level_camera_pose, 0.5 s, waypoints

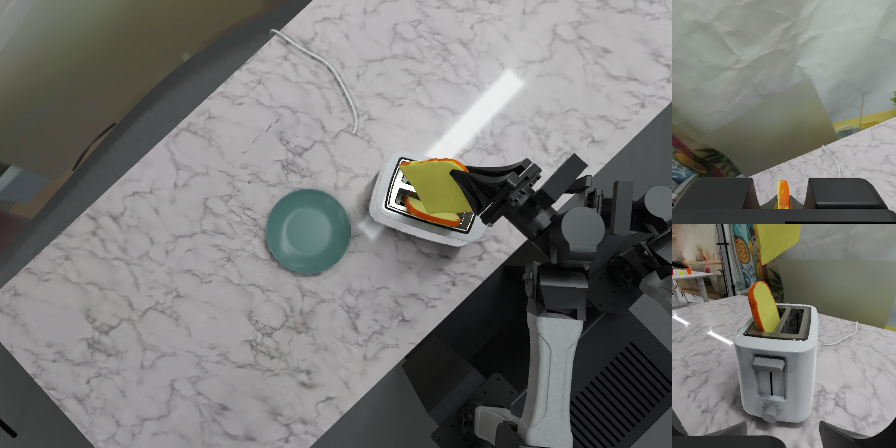R 383 1177 95, -98 14 11, 11 1 99, 68. L 179 939 131, -70 9 71, 66 47 59, 8. Camera 1320, -1 100 6, 100 1 0
R596794274402514511511501599068 L545735283430509571566547559008

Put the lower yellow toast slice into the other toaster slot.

R596794274402514511511500599068 L552741287412519543547521586000
